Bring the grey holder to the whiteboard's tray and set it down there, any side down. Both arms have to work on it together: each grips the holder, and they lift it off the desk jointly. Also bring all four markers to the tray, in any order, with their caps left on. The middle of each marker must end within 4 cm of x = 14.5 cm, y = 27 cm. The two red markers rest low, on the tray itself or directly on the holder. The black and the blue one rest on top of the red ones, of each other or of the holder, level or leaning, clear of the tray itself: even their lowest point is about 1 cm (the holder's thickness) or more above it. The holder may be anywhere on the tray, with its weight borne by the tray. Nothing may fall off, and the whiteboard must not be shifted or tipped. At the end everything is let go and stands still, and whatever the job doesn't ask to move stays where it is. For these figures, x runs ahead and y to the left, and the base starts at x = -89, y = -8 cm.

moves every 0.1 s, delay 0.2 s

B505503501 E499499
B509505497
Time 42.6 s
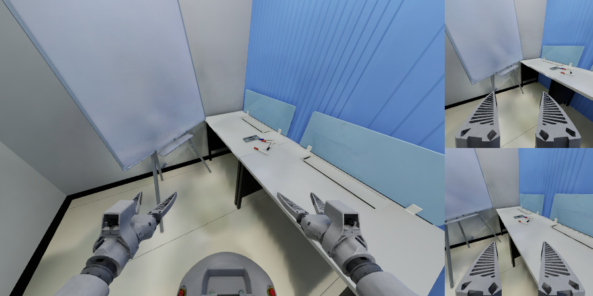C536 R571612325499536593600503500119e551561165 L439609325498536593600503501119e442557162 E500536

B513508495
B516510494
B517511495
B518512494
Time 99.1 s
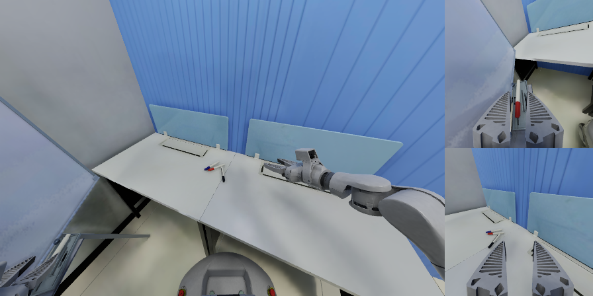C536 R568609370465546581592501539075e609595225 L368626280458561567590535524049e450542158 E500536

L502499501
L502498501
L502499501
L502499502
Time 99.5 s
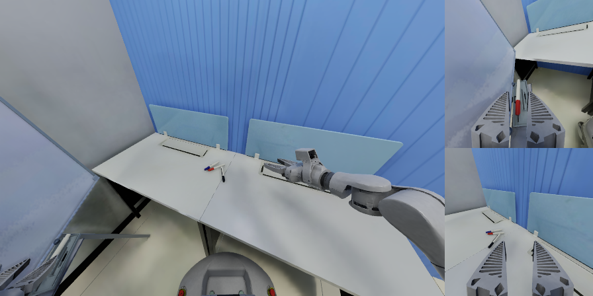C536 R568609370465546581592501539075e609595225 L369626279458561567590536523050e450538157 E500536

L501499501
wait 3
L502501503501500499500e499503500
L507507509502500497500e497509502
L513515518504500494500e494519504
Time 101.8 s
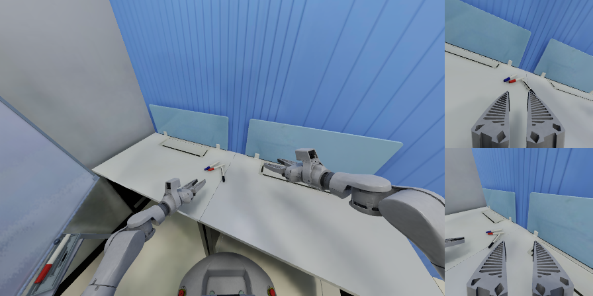C536 R568609370465546581592501539075e609595225 L484645378551531580585466459050e425599226 E500536

L544496536502517509500e486485576
L527500534502515511500e487478570
L511503534502512513500e487473564
L495505535501509514500e488469557
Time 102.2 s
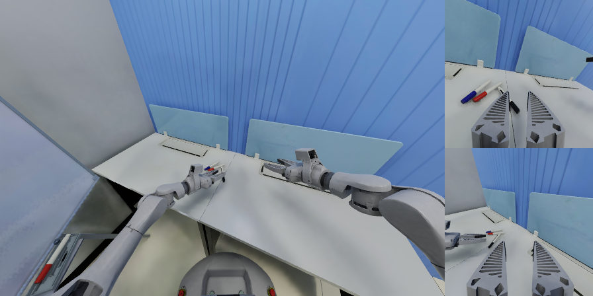C536 R568609370465546581592501539075e609595225 L508645390567536565574475437050e419595255 E500536

L482504535501507514500e489467550
L472503534500505513500e490467542
L466502532500502512500e491468535
L464500530501501512500e492471528
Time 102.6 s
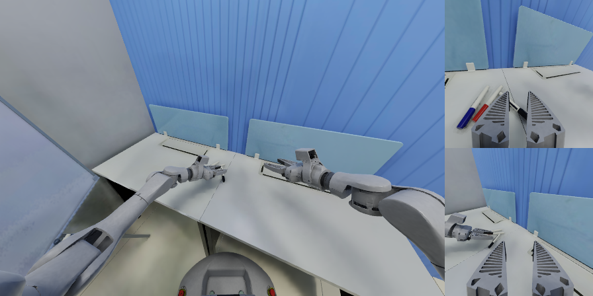C536 R568609370465546581592501539075e609595225 L505649401567548556569489428050e415584276 E500536

L463499527501500511500e494474522
L466498523500499508500e495478517
L472498517500499506500e496484512
L482498510500499504500e498490507
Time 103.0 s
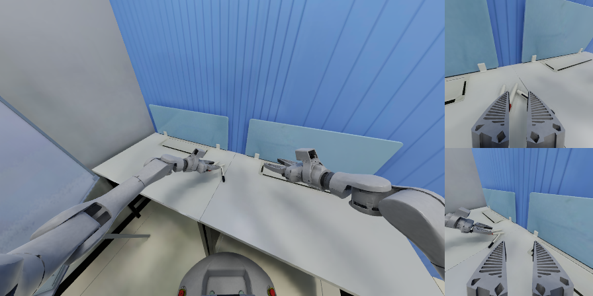C536 R568609370465546581592501539075e609595225 L493650410560557556569498427050e412575285 E500536

L491500504e499495503
L495502501
L496502501
L496502501
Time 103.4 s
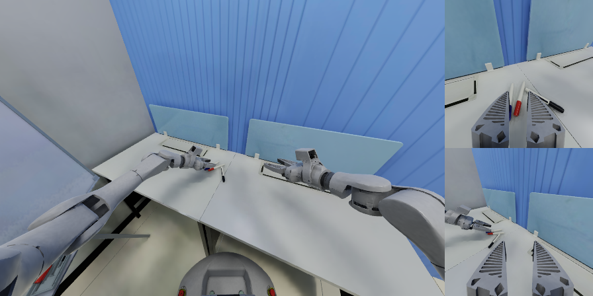C536 R568609370465546581592501539075e609595225 L489649413559559556569501427050e412572288 E500536

L497502501
L498501500
hold
hold
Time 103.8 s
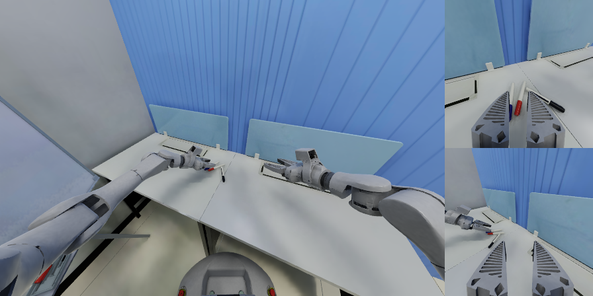C536 R568609370465546581592501539075e609595225 L489649413558559556569501428050e412572288 E500536

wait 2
L510506505500501500495
L518512510500503500495
L515506509501502500492
L512504509501501499492
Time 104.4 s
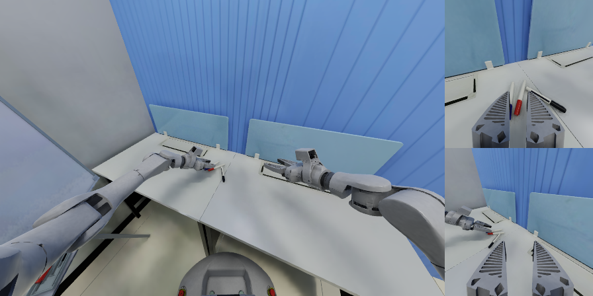C536 R568609370465546581592501539075e609595225 L492653414559560554568500427044e414572290 E500536

L512509508501502500492
L513509507501502500493
L509507505
L504508502
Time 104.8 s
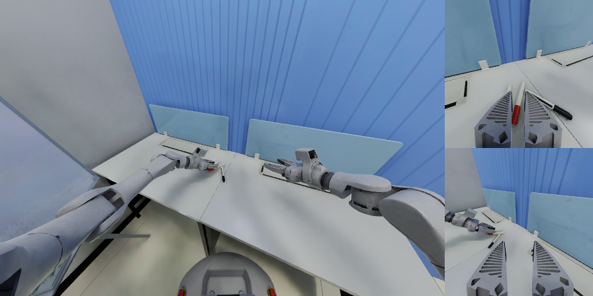C536 R568609370465546581592501539075e609595225 L496656417560559554567500426031e420572294 E500536

L502508501
L502507500
L502505500
L501505500
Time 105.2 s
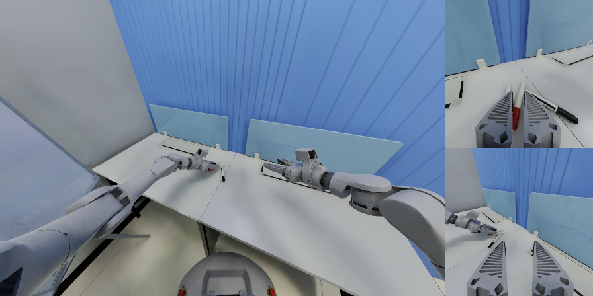C536 R568609370465546581592501539075e609595225 L497659418560559554567499426030e423573296 E500536

L501506500
L501505500
L501503499
L501502499
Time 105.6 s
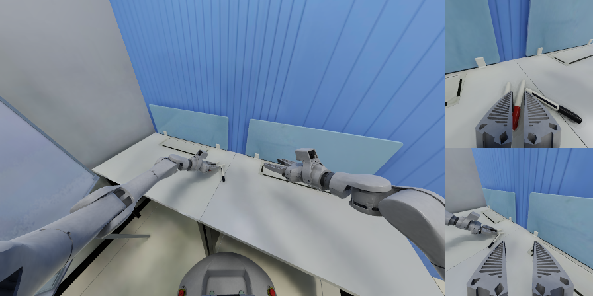C536 R568609370465546581592501539075e609595225 L497661418560559554567499426030e424573297 E500536

L501502499500501501495
L501501499500501501495
L501500500500501501492
L500501499500501501492
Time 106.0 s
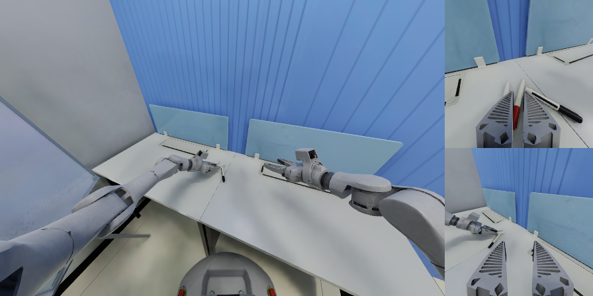C536 R568609370465546581592501539075e609595225 L497661418560559554567500426024e425573297 E500536

L500502499500501500492
L500502499500501500493
L500501499500500501493
L500501499500500501495
